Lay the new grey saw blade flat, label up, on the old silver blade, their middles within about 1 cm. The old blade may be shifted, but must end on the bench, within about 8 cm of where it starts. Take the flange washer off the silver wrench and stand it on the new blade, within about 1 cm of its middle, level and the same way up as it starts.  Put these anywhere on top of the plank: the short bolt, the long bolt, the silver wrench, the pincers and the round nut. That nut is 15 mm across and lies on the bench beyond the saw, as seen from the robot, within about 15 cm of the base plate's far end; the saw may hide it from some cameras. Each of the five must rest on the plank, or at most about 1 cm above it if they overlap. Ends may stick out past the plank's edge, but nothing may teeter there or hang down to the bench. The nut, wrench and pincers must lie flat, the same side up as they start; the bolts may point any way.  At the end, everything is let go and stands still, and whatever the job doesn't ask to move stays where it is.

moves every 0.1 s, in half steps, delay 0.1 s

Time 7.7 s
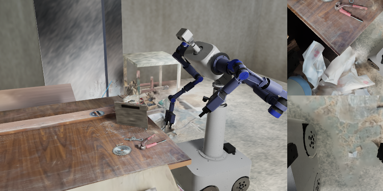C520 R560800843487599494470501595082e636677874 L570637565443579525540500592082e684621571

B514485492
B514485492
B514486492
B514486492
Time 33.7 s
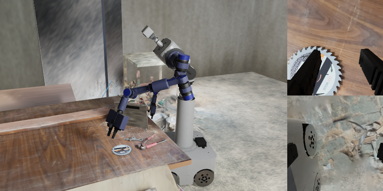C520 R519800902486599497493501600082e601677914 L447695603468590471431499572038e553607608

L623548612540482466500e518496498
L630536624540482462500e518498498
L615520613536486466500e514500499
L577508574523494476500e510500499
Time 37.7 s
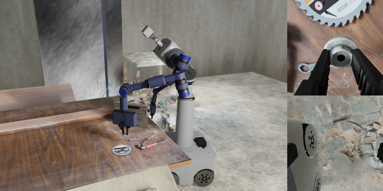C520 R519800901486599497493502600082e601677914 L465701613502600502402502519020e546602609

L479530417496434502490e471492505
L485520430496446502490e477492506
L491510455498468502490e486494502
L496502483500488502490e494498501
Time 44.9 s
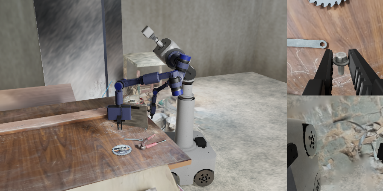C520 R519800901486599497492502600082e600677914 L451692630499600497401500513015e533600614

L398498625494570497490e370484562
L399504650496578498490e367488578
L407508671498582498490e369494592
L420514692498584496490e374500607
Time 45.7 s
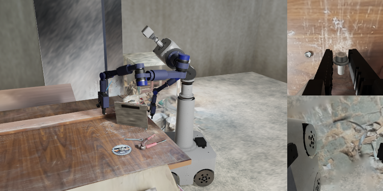C520 R519800901486599497492501600082e600677914 L419696703498600496473503596015e486599652

L505520674504560496490e448518607
L512518646504550496490e462516590
L515514606504536498490e475512568
L511508564502520498490e488508539
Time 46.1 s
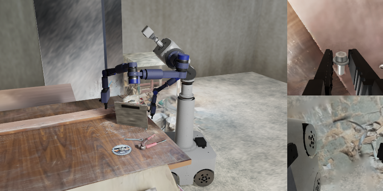C520 R519800902486599497493501600082e601677914 L421700735500600500511500599015e476602670

L505502525500506500490e494504515
L501502506
hold
hold
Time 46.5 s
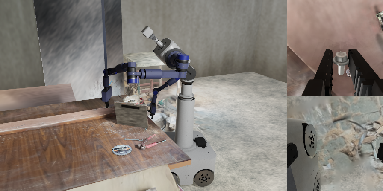C520 R520800902486599497493501600082e601677914 L422700738500600500514500599015e475603674

hold
L500512498
L498522498
L500526498
L500526498
L500520500
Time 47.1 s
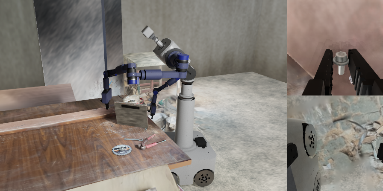C520 R520800902486599497493501600082e601677914 L421705737500600500514500599015e475605674

L502514500
L500506500500502498516
L500502500500500498516
L500502500500500500510
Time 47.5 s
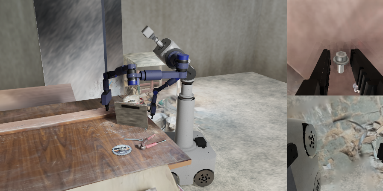C520 R520800902486599497493501600082e601677914 L421707737500600500514500599030e475606675

hold
hold
hold
L500488500
L500478500
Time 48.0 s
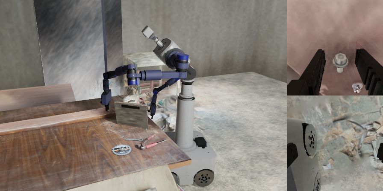C520 R520800902486599497493501600082e601677914 L421707737500600500514500599030e475605675

L500452500
L500426500
L498450500
L498486498
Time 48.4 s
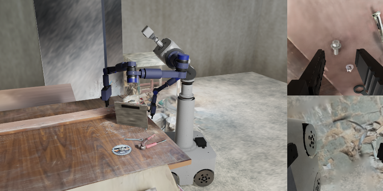C520 R520800902486599497493502600082e601677914 L421695738499600500515500599030e475601674

hold
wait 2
L504508462501490494500e506500481
L513526371500468484500e523498432
L535540278499446472500e548498384
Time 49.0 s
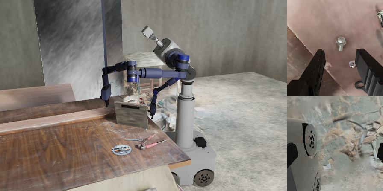C520 R520800902486599498493502600082e601677914 L423698727506600501505499600030e478600666

L562542243501434466500e566498364
L577536277505438468500e573500377
L561522357506458481500e554502419
L526508444503482492500e526500466
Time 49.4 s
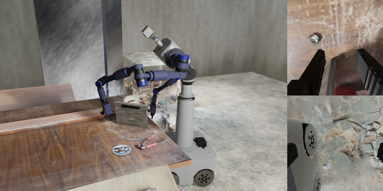C520 R519800901486599497492501600082e601677914 L438706680526596510463501593030e489600645

L505502490
hold
hold
hold
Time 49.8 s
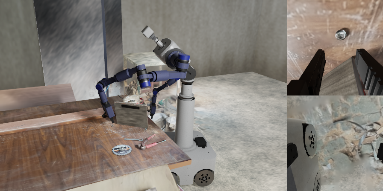C520 R519800901486599497492502600082e600677914 L438706680526596510462501592030e492600642

hold
L500508500e500504500
L502526500e498514502
L504530500e498514502
L504516500e500508500
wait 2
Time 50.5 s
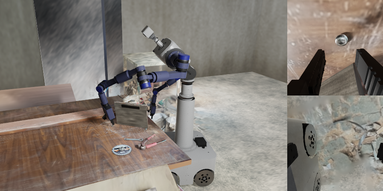C520 R519800901486599497492502600082e600677914 L438709680526596510462500592030e491602643

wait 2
L498508502
L498514504
L500518504
L500518502
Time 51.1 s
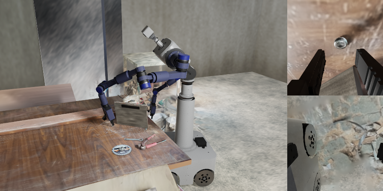C520 R519800901486599497492502600082e600677914 L438712680526596510462500592030e491603643

L500514502
L502510504
L502508504
L500506502
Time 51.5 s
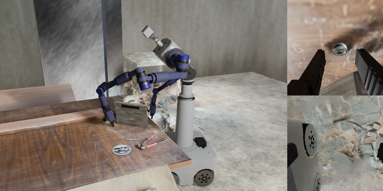C520 R519800901486599497492502600082e600677914 L438714681526596510462500592030e491604644

L500504500502500500478
L500502500502500500478
L500500502500500500489
L500500502500500500495
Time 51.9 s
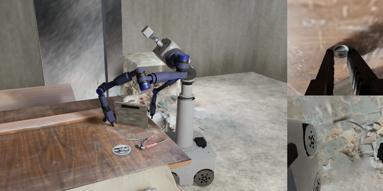C520 R519800901486599497492502600082e600677914 L438714681526596510462500593013e491604644

L498500502500500500495
L498500500500500500495
L498492500
L498482498
L493454491
L488428485
L489452491
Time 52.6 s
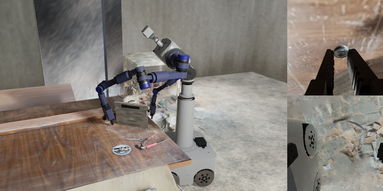C520 R519800901486599497492502600082e600677914 L437706679526596511462500593013e491602643

L496486498
hold
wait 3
L490498515e491502511
L468492557498500502490e467502543
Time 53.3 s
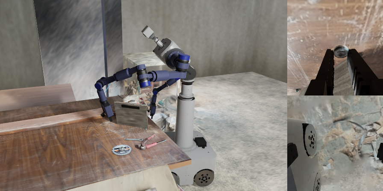C520 R519800901486599497492502600082e600677914 L435703679525596511462500592013e489599646

L444484610e442506584
L433476664496502502490e428510621
L441474701e429516645
L464476717e441518652
